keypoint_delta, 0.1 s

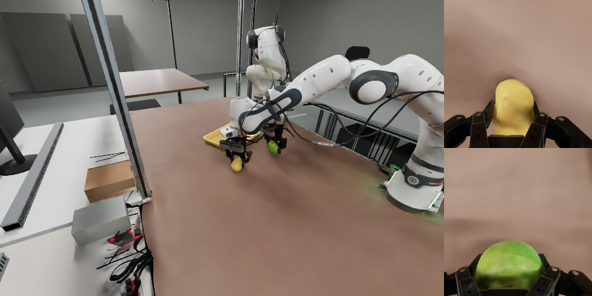R 293 582 978, 3 100 2, -55 0 84, 77. L 79 600 857, 0 100 -2, -88 1 47, 54. Camera 624, 0 50 86, 100 1 0

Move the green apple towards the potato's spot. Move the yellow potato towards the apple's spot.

R505511496474500522515501464 L496504500528499486469501517
